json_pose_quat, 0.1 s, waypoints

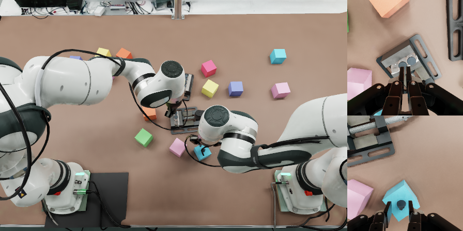R 131 -101 113, -1 -2 -100, -13 -99 2, 30. L 293 34 112, 0 -1 -100, 90 -43 0, 6. Camera -85 24 1035, 36 1 -93, 0 -100 -1
{"right": {"position": [0.131, -0.101, 0.113], "rotation": [0.010, 0.998, -0.066, -0.002], "gripper": 0.030}, "left": {"position": [0.293, 0.034, 0.112], "rotation": [0.003, 0.845, 0.535, -0.001], "gripper": 0.006}}

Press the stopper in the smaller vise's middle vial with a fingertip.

{"right": {"position": [0.127, -0.102, 0.111], "rotation": [0.002, 0.997, -0.082, -0.004], "gripper": 0.031}, "left": {"position": [0.285, 0.024, 0.088], "rotation": [-0.001, 0.840, 0.543, 0.000]}}
